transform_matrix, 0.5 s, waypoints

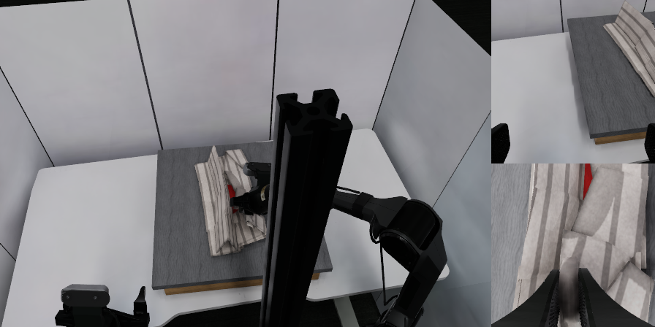R 335 -28 191, 42 39 -82, 10 -92 -39, 12. L 111 269 285, 87 -16 -46, -19 -98 -2, 99. Camera -258 74 1049, 65 -11 -75, -17 -99 0
right matrix: 0.903 0.100 0.419 0.335 -0.080 -0.917 0.391 -0.028 0.423 -0.386 -0.820 0.191; gripper: 0.012
left matrix: 0.452 -0.194 0.871 0.111 -0.109 -0.981 -0.162 0.269 0.885 -0.022 -0.464 0.285; gripper: 0.099

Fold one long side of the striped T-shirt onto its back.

right matrix: 0.927 0.037 0.374 0.366 -0.209 -0.777 0.594 -0.033 0.312 -0.629 -0.712 0.305; gripper: 0.000
